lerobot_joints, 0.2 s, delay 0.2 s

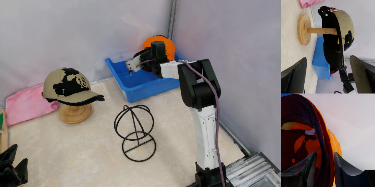R joints -7 125 92 18 -10 -102, 652 -390 203, 96 6 -27, 26 16 95, 28. L joints -7 61 7 45 -2 -91, 324 239 163, 99 -8 -15, 15 -1 99, 69. Camera -114 -7 736, 65 -30 -70, -42 -91 -1
{"right_j1.pos": -6.5, "right_j2.pos": 125.3, "right_j3.pos": 92.0, "right_j4.pos": 17.7, "right_j5.pos": -9.9, "right_j6.pos": -102.1, "right_grip.pos": 31, "left_j1.pos": -6.8, "left_j2.pos": 61.1, "left_j3.pos": 7.1, "left_j4.pos": 45.4, "left_j5.pos": -1.8, "left_j6.pos": -90.9, "left_grip.pos": 77}

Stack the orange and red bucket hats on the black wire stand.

{"right_j1.pos": -7.9, "right_j2.pos": 126.6, "right_j3.pos": 91.6, "right_j4.pos": 19.2, "right_j5.pos": -17.9, "right_j6.pos": -106.9, "right_grip.pos": 0, "left_j1.pos": -6.8, "left_j2.pos": 61.1, "left_j3.pos": 7.1, "left_j4.pos": 45.4, "left_j5.pos": -1.8, "left_j6.pos": -90.9, "left_grip.pos": 77}
